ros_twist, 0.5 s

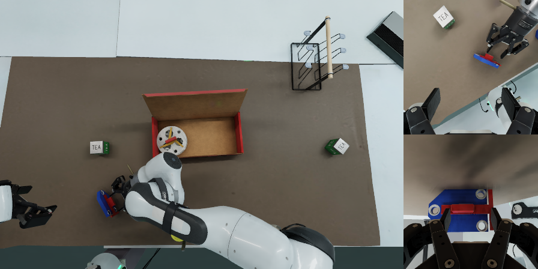R 311 320 54, -46 68 -57, -83 -55 1, 62. L 362 427 303, -3 -6 -100, -55 -83 7, 88. Camera 458 11 882, 15 -2 -99, 1 -100 2

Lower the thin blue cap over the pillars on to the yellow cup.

right_twist: {linear: {x: -0.004, y: 0.009, z: -0.007}, angular: {x: 0.00, y: 0.00, z: 0.00}}
right_gripper: {position: 0.062}
left_twist: {linear: {x: 0.000, y: 0.000, z: 0.000}, angular: {x: 0.00, y: 0.00, z: 0.00}}
left_gripper: {position: 0.088}
